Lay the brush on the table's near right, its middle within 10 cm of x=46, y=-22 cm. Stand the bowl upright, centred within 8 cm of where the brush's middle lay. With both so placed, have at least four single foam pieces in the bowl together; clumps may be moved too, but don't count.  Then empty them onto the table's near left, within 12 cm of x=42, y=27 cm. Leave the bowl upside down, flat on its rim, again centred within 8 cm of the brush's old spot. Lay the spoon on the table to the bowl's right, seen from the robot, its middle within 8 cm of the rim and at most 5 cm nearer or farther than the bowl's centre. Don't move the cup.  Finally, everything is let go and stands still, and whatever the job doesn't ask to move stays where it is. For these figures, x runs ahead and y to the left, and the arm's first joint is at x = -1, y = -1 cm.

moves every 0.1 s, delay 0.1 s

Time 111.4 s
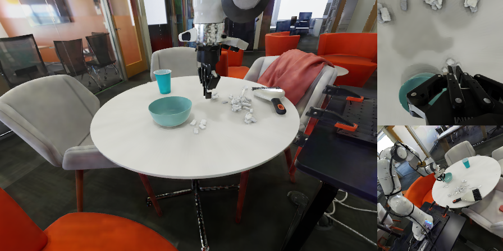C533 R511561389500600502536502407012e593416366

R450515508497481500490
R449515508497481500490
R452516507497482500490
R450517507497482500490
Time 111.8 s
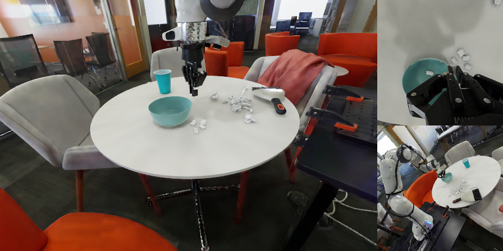C533 R499560393500600502552502415012e589422369

R448518507497480499490
R452519506497482500490
R452525505497480500490
R452533505498478500490
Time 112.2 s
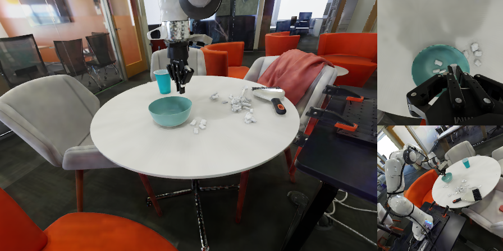C533 R487559397500600501567501426012e584430372

R458547502498483500490
R463558499497490500490
R471559496497495499490
R480562495498497499490
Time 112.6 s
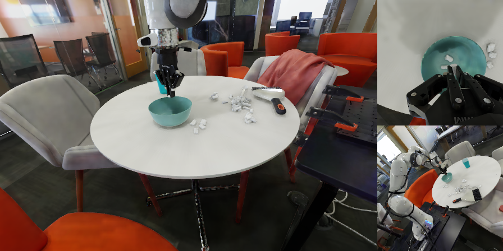C533 R478567400499600500576501435012e579440375

R486562495
R490550495499498500518
R491538494499498500518
R491527494500498501518
